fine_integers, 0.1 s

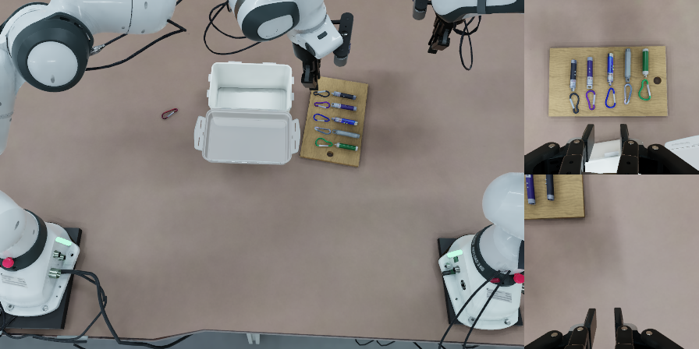R 547 -444 159, 0 0 -100, 98 -17 0, 23. L 409 -126 180, -4 -19 -98, -98 17 0, 32. Camera -271 -11 1123, 41 1 -91, 3 -100 1
54664,-44378,15934,24051,20188,-88,2269,40883,-12554,18047,19158,-22845,1895,3185

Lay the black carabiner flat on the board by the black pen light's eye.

54677,-44396,15947,24042,20181,-89,2319,41019,-12650,17922,19170,-22812,1938,3227
